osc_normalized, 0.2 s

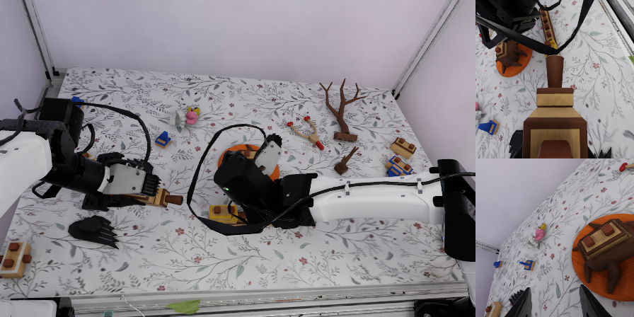R 334 77 120, 91 10 -41, -20 -75 -63, 49. L 231 273 142, 12 -71 -69, -91 19 -36, 31. Camera -122 206 699, 62 -18 -77, -10 -98 15

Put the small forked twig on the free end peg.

[0.066, -0.156, -0.044, -0.089, 0.070, -0.096, -0.04, 0.000, 0.000, 0.000, 0.000, 0.000, 0.000, 0.62]
